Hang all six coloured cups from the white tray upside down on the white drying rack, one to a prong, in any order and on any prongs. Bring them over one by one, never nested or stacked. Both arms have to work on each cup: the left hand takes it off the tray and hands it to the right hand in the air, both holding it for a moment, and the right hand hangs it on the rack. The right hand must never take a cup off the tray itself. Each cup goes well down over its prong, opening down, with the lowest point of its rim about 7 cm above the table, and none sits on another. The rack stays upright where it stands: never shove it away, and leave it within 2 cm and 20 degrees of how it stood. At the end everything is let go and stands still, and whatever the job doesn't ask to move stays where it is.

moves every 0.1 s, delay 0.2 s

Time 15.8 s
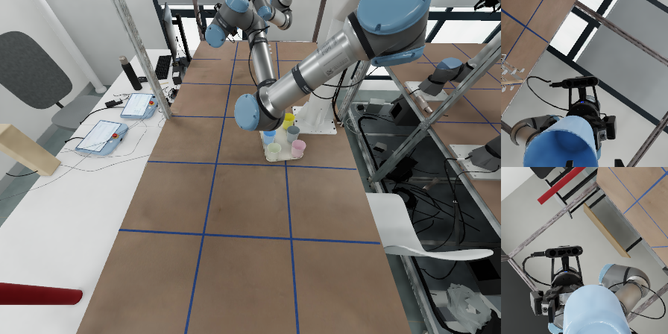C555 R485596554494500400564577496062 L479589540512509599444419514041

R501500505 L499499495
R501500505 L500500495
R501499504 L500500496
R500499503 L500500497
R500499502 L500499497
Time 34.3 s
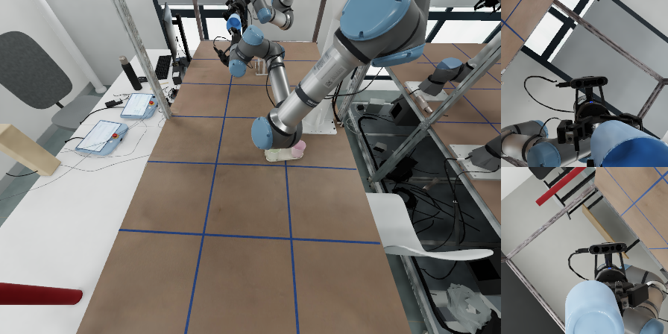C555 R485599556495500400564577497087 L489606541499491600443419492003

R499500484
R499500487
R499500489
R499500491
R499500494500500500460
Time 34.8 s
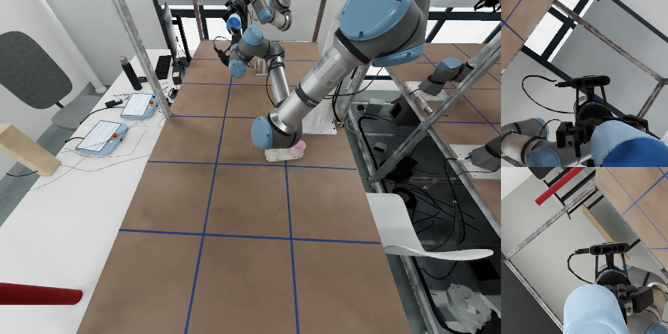C555 R485599551495500400564577497087 L489606541499491600443419492003

R500500496500500500460
R500500498500500500460
hold
R500500500500500500468
R500500500500500500477
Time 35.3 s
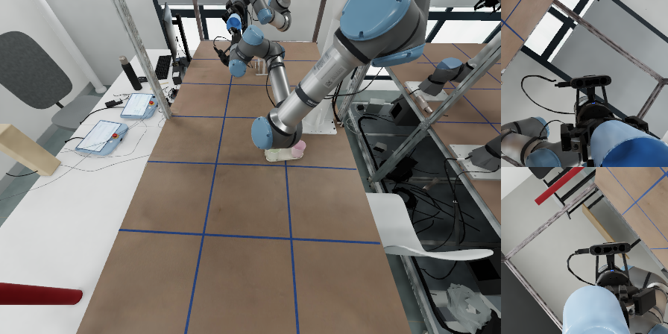C555 R485599549495500400564577497067 L489606541499491600443419492003

R500500500500500500477
R500500500500500500477
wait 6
L500500500500500500538
L500500500500500500538
L500500498500500500538
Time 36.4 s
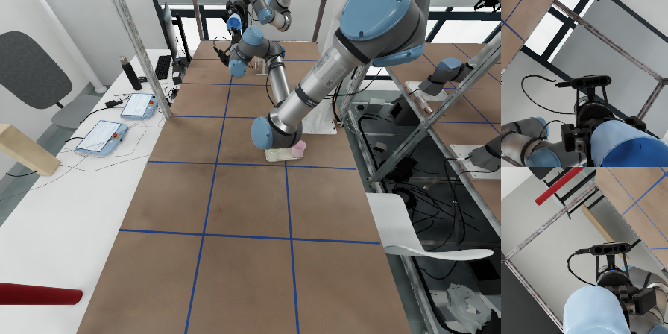C555 R485599549494500400564577497062 L489606541499491600443419492003

L500500497500500500538
R500500502 L500500495500500500532
R500500503 L499501493499500500516
R501500505 L499501492
R501500506 L498500491
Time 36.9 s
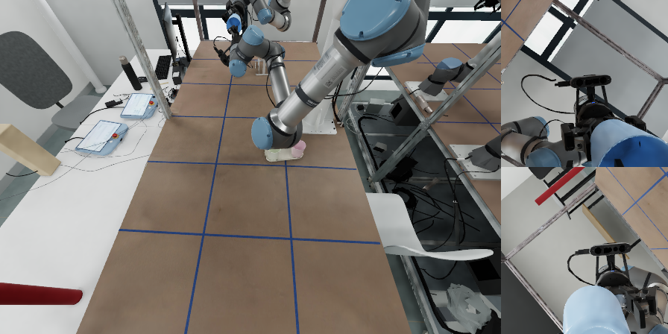C555 R485599549494500400564577497062 L489606541499491600443419492041

R500500507 L498501491
R500500507 L498501492
R500500506 L498501493
R500500506 L498500493
R501500505 L498500494
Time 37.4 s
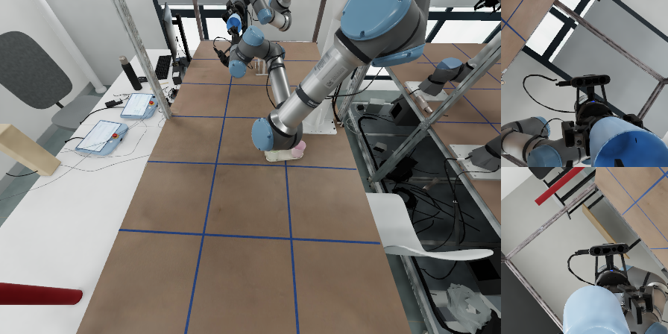C555 R485599550494500400564577497062 L489606539500492600443418493041

R501499505 L498500494
R501499505 L498500494
R500499505 L498500494
R500499505 L499500494
R500499505 L499500494
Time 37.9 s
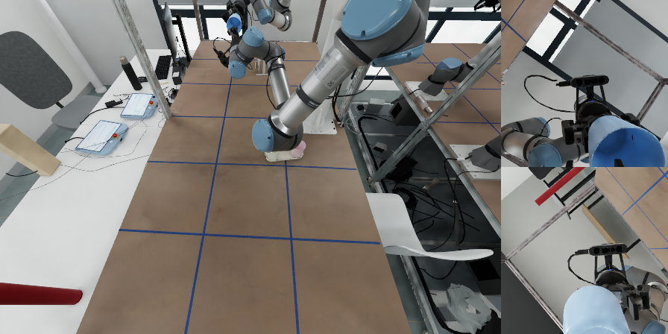C555 R485599551494500400564577497062 L489606537500492600443418493041

R500499505 L499500494
R500500505 L498500495
R501500505 L498500495
R501500505 L498500495
R501499504 L498500495
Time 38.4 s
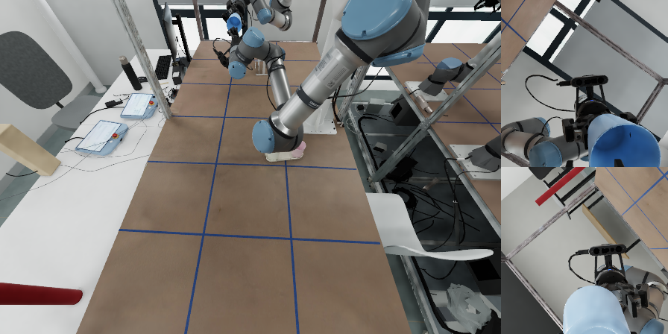C555 R485599552494500400564577497062 L489606536500492600443418493041

R500499503 L499500496
R500499502 L499500497
R500499502 L499500497
L499501498
L499501498
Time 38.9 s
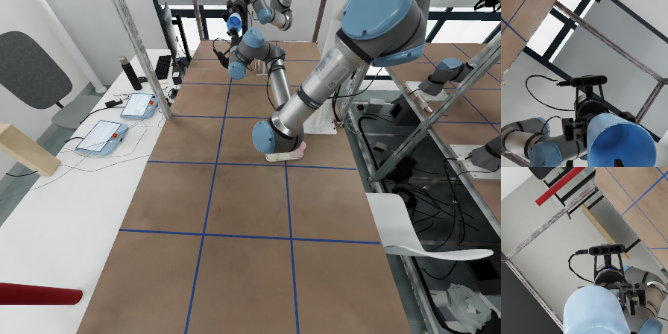C555 R485599553494500400564577497062 L489606535500492600443418493041

L498501498
L499500499
L499500499
hold
L498500499
L498500499
L499500499
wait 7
R501502502
R506507507502498500490
R513515516505495499490
R522525527509492499490
R531535541513490500490
R539545555517487500490
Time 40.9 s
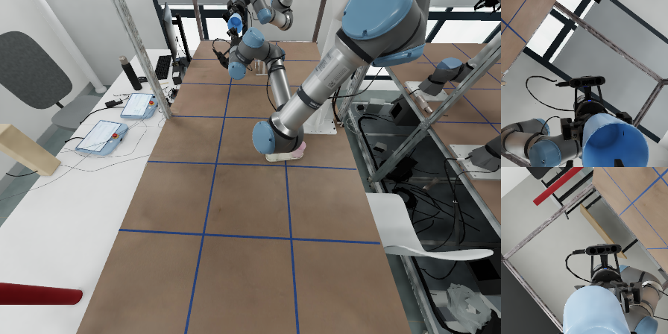C555 R486600554495501400564577498062 L489606535499492600443418493041

R547555569521486500490
R554564583525485500490
R559573597529484501490
R546557578524488501490
R548562589527489502490
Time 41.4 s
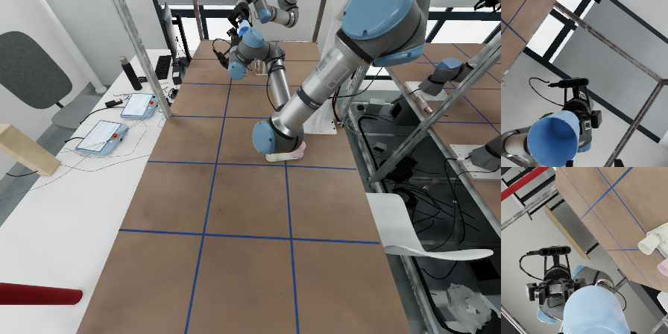C555 R499615572510520402563574521062 L489606535499492600443418493041

R550566600530490502490
R540553582525492502490
R544559596529493503490
R546563610533494504490
R537550590527496503490
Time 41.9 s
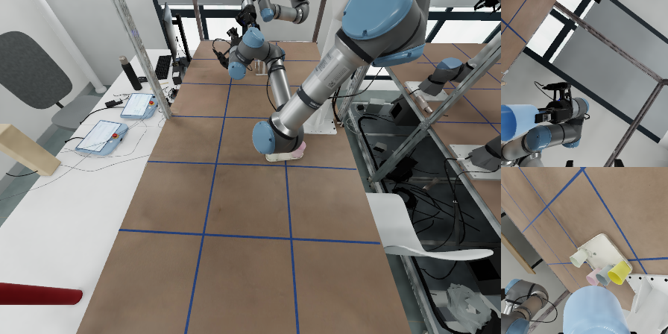C555 R512632596520544413559566547062 L489606535499492600443418493041

R540554604531497504490
R542554615534498505490
R533542593528499505490
R534543605531501507490
R533540613533502508490
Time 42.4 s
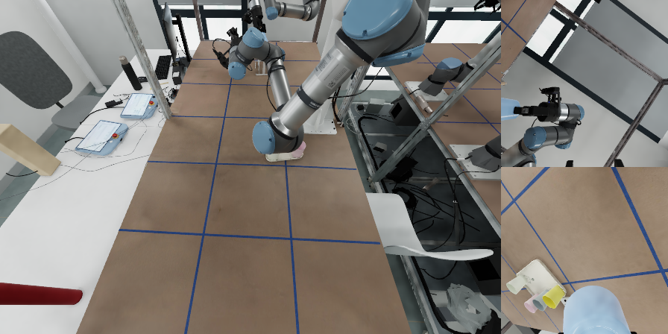C555 R526651629522572434553548570062 L489606535499492600443418493041

R535538624537504509490
R527528599529504508490
R527523599530505508490
R525517596529506509490
R526513597530507510490
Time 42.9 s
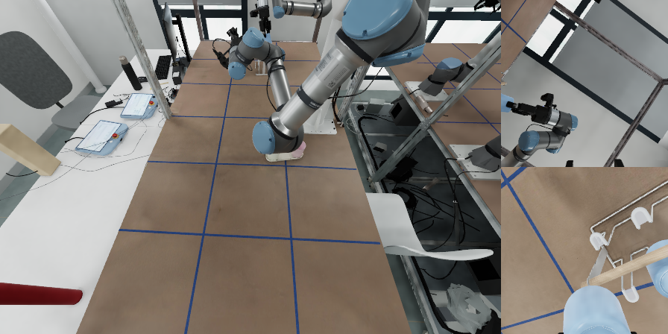C555 R536663661515591462552526582062 L489606535499492600443418493041

R524509593528507510490
R522505582525507509490
R518501567521506508490
R513499549515505506490
R509499531510503504490
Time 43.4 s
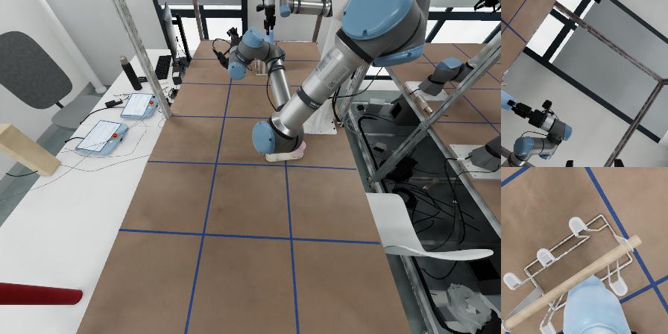C555 R544667689505599489556507583062 L489606535499492600443418493041

R505499518506502503490
R503499509503501501490
R501499505
R501499502
hold
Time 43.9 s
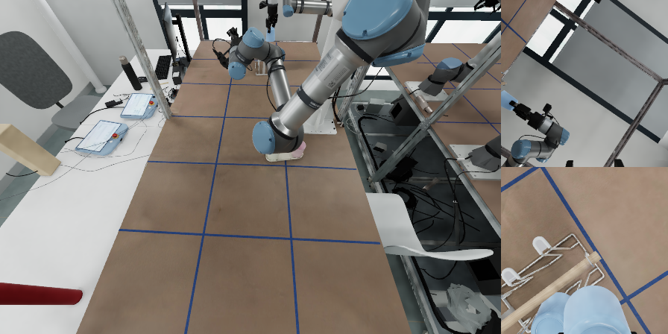C555 R546667698500600499558500581062 L489606535499492600443418493041

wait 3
L501501499500501500500
L507503498500503500500
L516507497500507500500
L527512494499511500500
L540518490498516500500
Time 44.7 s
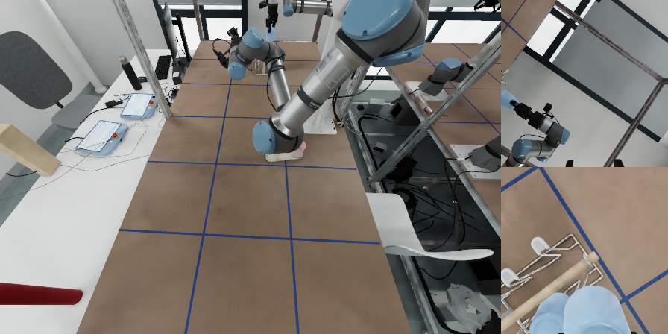C555 R547667699500600500558500581062 L490606535500492600443418493041

L553523485497521501500
L564528478496525502500
L574534470495529503500
L583540461494532504500
L589547451493535506500
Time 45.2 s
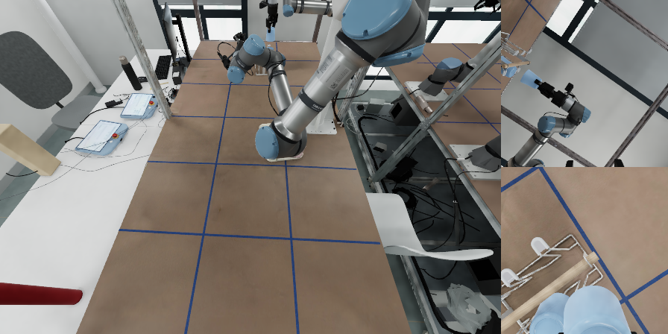C555 R547667699500600500558500581062 L502612531518494598443418505041

L593553441491537508500
L594559430490539511500
L572547443492530509500
L569552435490530511500
L567558426489531514500
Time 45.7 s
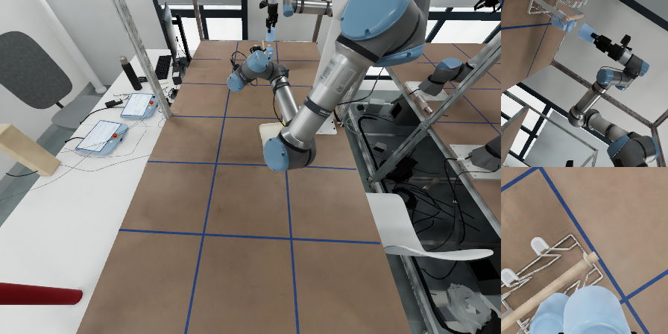C555 R547667699500600500558500581062 L528626517552504585455416531041

L568568412487534518500
L552555428490527515500
L547561420489528518500
L541566414488527521500
L536575404486529525500
